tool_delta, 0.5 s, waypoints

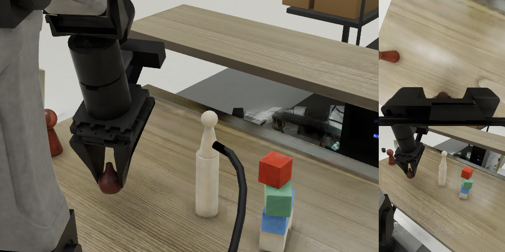R -105 426 662, 9 95 29, 96 0 -30, 28. Camera 472, 0 47 88, 100 0 0

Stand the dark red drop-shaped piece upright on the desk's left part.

R496500524500503502472
